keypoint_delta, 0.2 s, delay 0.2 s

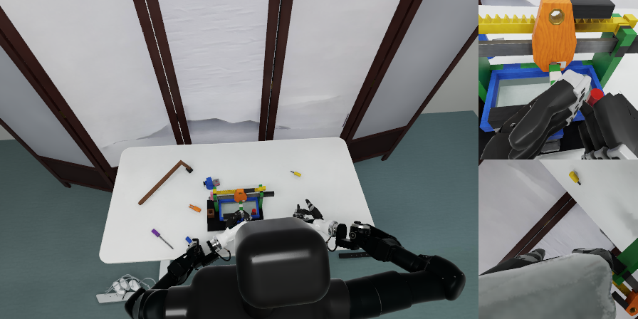R 244 1025 501, -8 16 98, -69 70 -17, 35, tips -18 137 187, -13 184 188, -25 143 149, -46 148 144, -68 151 138. L 0 1093 498, 10 45 89, 99 -8 -7, 12, tips 45 122 189, 46 177 194, 49 130 148, 69 134 140, 89 138 129. Camera 1182, -1 82 57, 100 1 0

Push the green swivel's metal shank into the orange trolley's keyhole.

R500500500503496501496503499t500501500i500500500 L502504498483493505507490503t500499500i500500500m500500500
